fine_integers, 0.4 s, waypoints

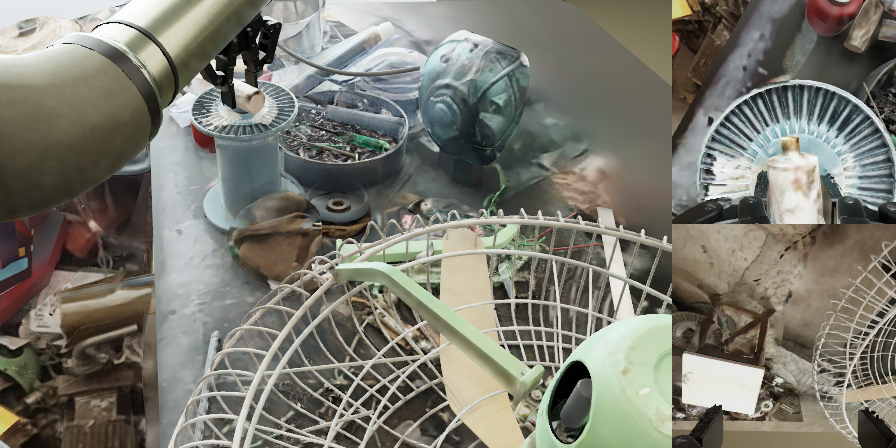R 368 -356 408, 46 1 -89, -3 100 0, 88. L 669 772 199, 0 0 -100, 100 0 0, 35. Camera 147 -3 745, 51 57 -65, 74 -67 0
36783,-35569,40817,-354,26612,33,8759,66904,77201,19940,-22196,-22222,29,3539

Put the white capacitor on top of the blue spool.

36784,-35569,40823,-354,26611,32,8760,66911,77293,19955,-22315,-22111,29,6473
